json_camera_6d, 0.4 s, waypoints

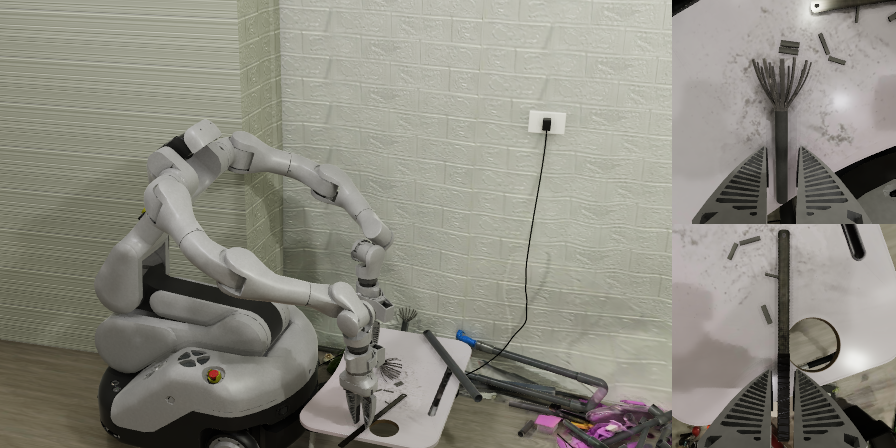R 71 535 2438, 5 89 46, 79 25 -57, 28. L 93 397 2746, -1 92 38, -73 25 -63, 40. Camera 1462, 0 -92 -38
{"right": {"position": [0.071, 0.535, 2.438], "rotation": [0.614, -0.393, 0.684, 0.787, 0.245, -0.566], "gripper": 0.028}, "left": {"position": [0.093, 0.397, 2.746], "rotation": [0.682, 0.285, -0.673, -0.731, 0.255, -0.633], "gripper": 0.040}}

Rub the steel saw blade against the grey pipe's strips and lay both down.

{"right": {"position": [0.073, 0.541, 2.440], "rotation": [0.614, -0.394, 0.684, 0.788, 0.243, -0.566], "gripper": 0.029}, "left": {"position": [0.093, 0.405, 2.750], "rotation": [0.681, 0.290, -0.672, -0.732, 0.261, -0.629], "gripper": 0.040}}
